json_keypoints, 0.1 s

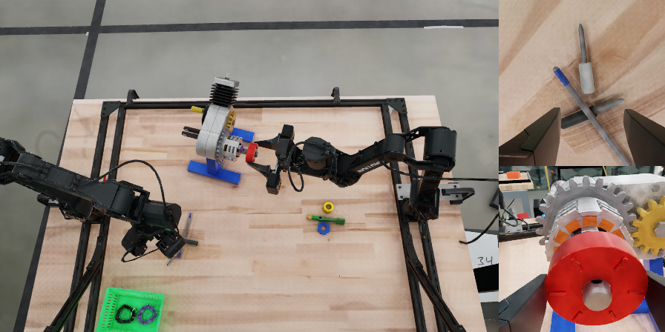R 128 -6 154, 29 95 -15, 96 -29 0, 58. L -86 231 71, -22 -23 -95, 64 70 -32, 39. Camera -276 -16 1053, 38 2 -92, 0 -100 -3
{"right": {"points": [93.4, -120.1, 171.4, 90.4, 4.7, 153.6, 164.9, -17.7, 153.8]}, "left": {"points": [-59.4, 258.1, 184.7, -67.6, 251.2, 61.6, -105.0, 210.0, 80.4]}}

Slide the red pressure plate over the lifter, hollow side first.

{"right": {"points": [95.1, -114.9, 171.3, 97.5, 8.4, 153.8, 161.2, -10.8, 153.7]}, "left": {"points": [-59.2, 258.0, 184.9, -67.3, 251.0, 61.8, -104.7, 209.9, 80.6]}}
